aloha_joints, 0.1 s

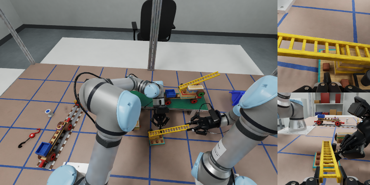R joints 55 -76 129 -73 -47 193, 339 -224 114, -16 95 -25, 99 17 0, 32. L joints -116 -126 -89 -94 65 153, 345 -66 42, -69 -12 -71, -17 99 0, 0. Camera -110 57 897, 67 3 -74, 6 -100 1
[-2.017, -2.194, -1.546, -1.636, 1.142, 2.662, 0.00, 0.957, -1.324, 2.244, -1.267, -0.827, 3.375, 0.36]

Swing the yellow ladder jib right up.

[-2.017, -2.194, -1.546, -1.636, 1.142, 2.662, 0.00, 0.986, -1.452, 2.258, -1.282, -0.825, 3.471, 0.00]
